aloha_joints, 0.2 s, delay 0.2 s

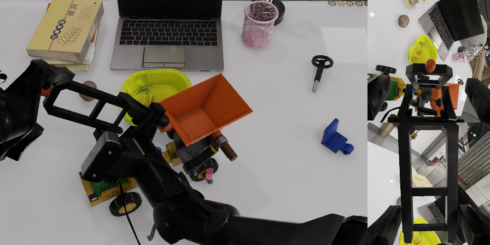R joints 52 106 -60 31 -47 -64, 373 79 201, 84 54 -7, 42 -57 71, 65. L joints -21 77 -71 -1 41 -70, 346 161 280, 72 -28 -63, 42 -56 72, 88. Camera 6 -37 726, 56 -1 -83, -1 -100 0
[-0.361, 1.336, -1.237, -0.015, 0.720, -1.224, 0.99, 0.900, 1.850, -1.045, 0.533, -0.821, -1.126, 0.73]

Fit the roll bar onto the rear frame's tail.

[-0.368, 1.412, -1.243, -0.013, 0.654, -1.224, 0.99, 0.900, 1.850, -1.045, 0.533, -0.821, -1.126, 0.27]
